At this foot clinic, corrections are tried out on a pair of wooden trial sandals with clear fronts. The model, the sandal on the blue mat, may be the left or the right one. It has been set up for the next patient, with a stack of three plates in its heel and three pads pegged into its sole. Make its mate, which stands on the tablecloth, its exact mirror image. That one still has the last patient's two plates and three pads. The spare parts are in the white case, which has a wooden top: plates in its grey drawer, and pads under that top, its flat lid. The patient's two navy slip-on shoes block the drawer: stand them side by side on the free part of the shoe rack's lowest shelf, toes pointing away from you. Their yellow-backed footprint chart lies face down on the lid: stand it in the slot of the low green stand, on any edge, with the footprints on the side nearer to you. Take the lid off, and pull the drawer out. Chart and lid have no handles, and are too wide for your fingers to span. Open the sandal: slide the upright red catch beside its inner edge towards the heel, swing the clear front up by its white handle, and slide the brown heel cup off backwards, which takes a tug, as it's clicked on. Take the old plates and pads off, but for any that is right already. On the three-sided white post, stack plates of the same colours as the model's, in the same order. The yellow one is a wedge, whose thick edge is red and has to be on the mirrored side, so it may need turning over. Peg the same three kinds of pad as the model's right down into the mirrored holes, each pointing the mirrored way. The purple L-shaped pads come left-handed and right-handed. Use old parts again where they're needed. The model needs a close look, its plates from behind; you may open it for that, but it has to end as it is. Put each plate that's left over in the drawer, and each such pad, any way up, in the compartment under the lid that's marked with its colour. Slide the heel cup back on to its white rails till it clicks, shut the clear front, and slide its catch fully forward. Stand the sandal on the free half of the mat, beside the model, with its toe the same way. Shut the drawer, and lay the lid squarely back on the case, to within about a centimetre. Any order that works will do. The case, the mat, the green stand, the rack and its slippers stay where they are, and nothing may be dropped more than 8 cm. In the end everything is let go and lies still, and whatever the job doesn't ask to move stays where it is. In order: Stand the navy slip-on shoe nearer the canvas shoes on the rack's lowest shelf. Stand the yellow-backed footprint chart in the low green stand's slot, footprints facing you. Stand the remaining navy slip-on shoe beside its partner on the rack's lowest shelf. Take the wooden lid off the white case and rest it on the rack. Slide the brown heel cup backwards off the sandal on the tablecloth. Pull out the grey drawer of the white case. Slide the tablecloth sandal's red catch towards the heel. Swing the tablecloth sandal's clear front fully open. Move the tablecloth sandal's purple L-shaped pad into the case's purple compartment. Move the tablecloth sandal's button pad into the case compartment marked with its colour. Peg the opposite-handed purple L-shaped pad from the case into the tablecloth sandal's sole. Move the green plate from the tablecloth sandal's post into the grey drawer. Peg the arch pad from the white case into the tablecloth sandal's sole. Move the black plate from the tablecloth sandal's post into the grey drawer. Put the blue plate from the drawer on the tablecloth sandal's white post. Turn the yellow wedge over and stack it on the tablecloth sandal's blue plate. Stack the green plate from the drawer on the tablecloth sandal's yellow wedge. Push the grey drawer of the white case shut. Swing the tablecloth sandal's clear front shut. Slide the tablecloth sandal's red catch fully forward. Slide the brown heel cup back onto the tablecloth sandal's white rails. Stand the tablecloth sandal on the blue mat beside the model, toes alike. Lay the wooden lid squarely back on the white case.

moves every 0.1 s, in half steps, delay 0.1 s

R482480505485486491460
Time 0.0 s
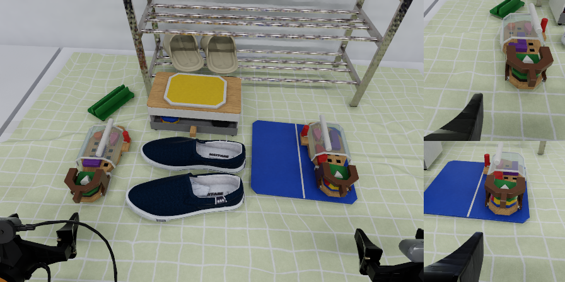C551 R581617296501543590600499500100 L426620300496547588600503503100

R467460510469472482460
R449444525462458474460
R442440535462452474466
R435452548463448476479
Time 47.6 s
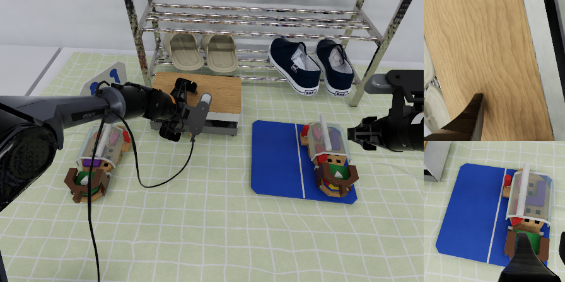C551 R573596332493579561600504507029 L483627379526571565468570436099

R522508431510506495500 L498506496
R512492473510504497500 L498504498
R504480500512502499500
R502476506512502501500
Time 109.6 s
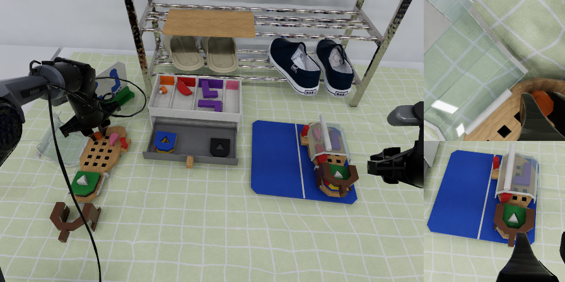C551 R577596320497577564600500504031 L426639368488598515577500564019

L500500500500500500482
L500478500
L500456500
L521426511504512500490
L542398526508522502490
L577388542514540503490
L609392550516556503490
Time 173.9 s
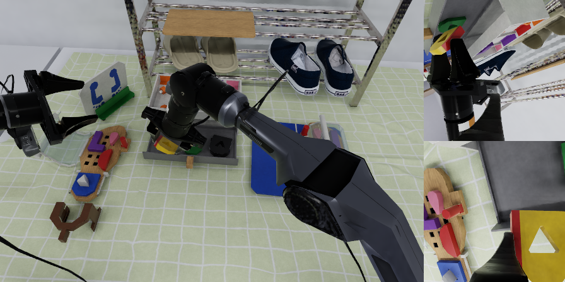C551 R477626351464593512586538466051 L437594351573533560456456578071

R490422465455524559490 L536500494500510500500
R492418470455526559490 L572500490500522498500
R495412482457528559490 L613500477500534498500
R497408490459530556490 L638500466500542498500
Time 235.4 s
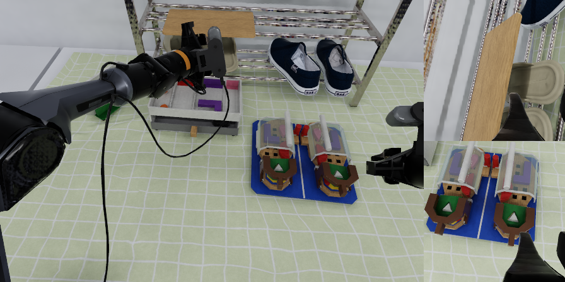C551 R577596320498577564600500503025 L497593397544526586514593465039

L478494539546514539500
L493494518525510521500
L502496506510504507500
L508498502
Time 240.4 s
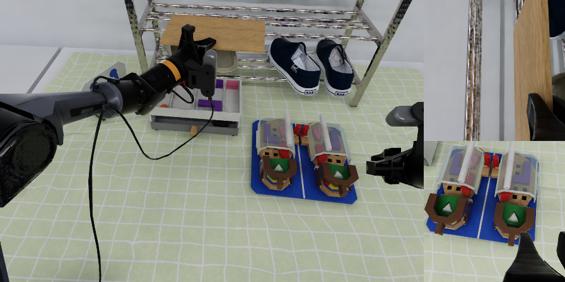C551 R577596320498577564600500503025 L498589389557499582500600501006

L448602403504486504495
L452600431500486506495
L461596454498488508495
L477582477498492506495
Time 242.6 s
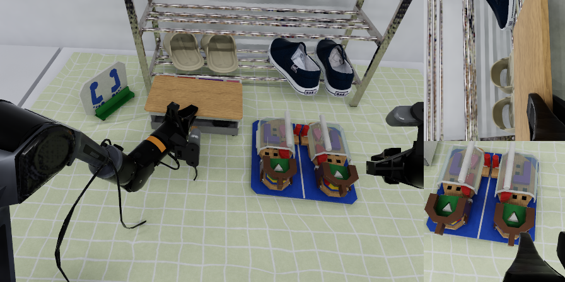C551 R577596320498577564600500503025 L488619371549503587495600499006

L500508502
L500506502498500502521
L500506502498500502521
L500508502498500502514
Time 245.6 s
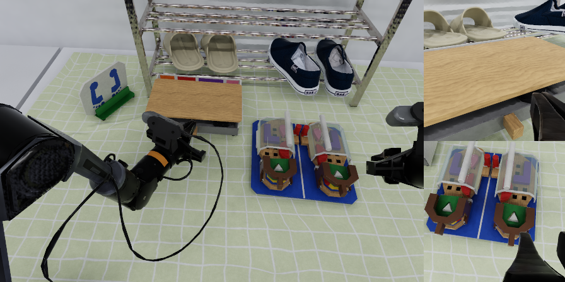C551 R577596320498577564600500503025 L489623362545516588588504454000

hold
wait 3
L503496512
L505494522
L506494532
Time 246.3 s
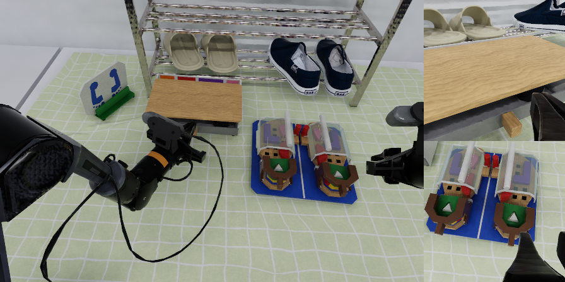C551 R577596320498577564600500503025 L489623362545517588588504453000

L504494538
L500498540
L500504540
L500506540
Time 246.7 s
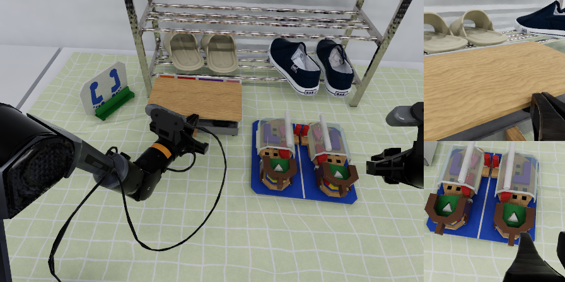C551 R577596320498577564600500503025 L490621366545516588589503454000

L500508540
L500508530
L499506518
L499506510
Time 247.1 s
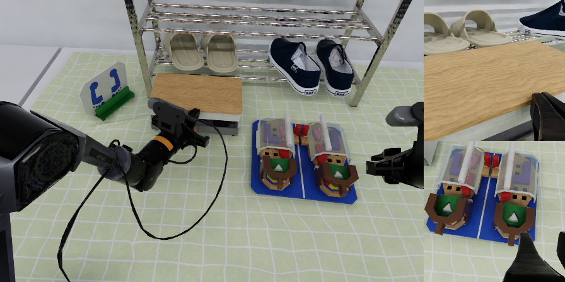C551 R577596320498577564600500503025 L491622371545516588589503454000

L498506508
L497504484
L494502458
L476490431498500502520
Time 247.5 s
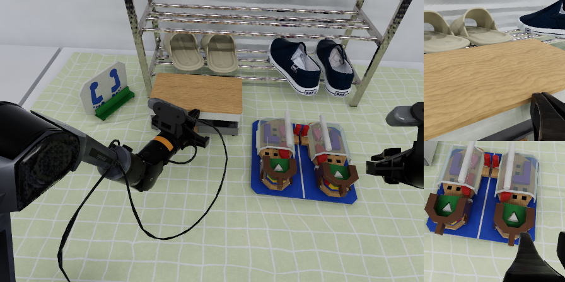C551 R577596320498577564600500503025 L490623370545517588589503454000

L461468418498500502520
L437444416498496502533
L421430412496494502522
L424440428496492504511
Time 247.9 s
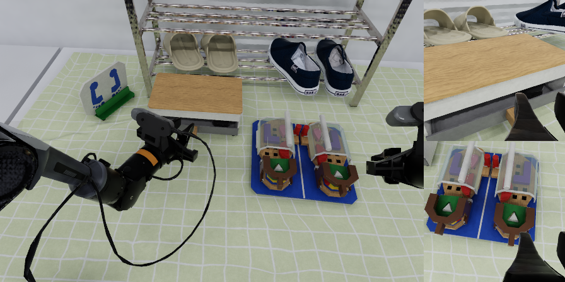C551 R577596320498577564600500503025 L483617356545520587589503454034

L429454444496490502500
L456478468498494502500
L475492487
L488500497
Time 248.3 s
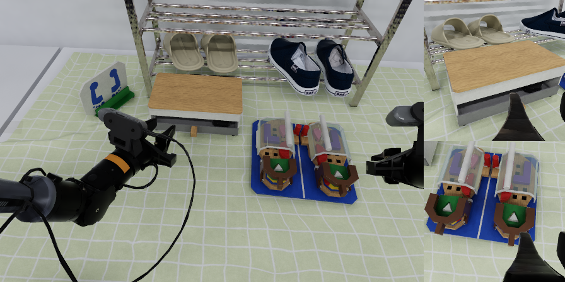C551 R577596320498577564600500503025 L474609347542522588590502457039

L494502498
L496502498
L496500500
hold
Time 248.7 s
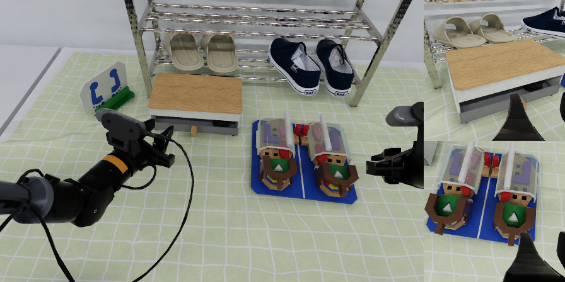C551 R577596320498577564600500503025 L473609347541522588590502457039

hold
hold
hold
hold
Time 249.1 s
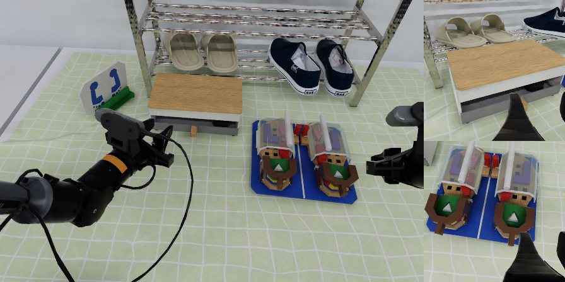C551 R577596320498577564600500503025 L473609347541522588590502457039

hold
hold
hold
hold
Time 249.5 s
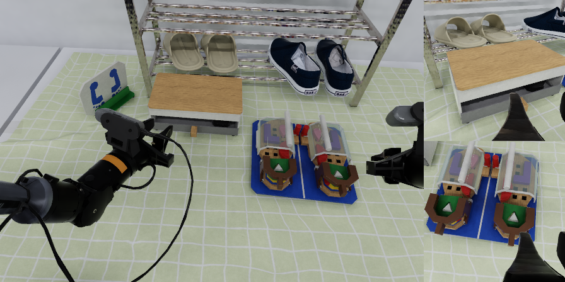C551 R577596320498577564600500503025 L473609347541522588590502457039

hold
hold
hold
hold
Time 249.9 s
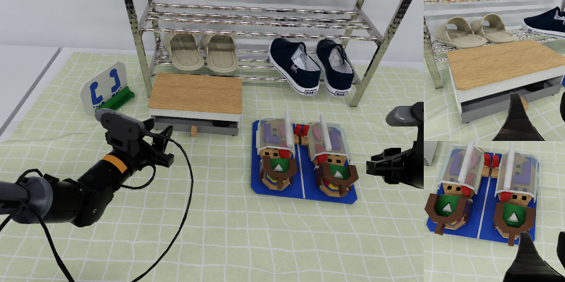C551 R577596320498577564600500503025 L473609347541522588590502457039

hold
hold
hold
hold
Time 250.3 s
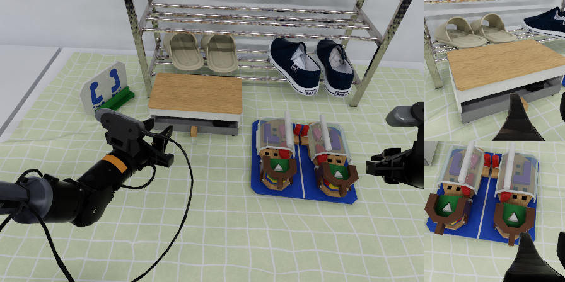C551 R577596320498577564600500503025 L473609347541522588590502457039

done
